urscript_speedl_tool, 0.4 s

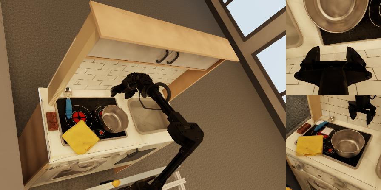R 354 688 568, 1 98 18, -98 5 -21, 56. Camera 790, 45 67 59, 83 -56 0

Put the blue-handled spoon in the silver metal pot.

speedl(in_tool([0.039, 0.140, 0.021, -0.05, -0.26, 0.01]), a=5)
rq_move(0)
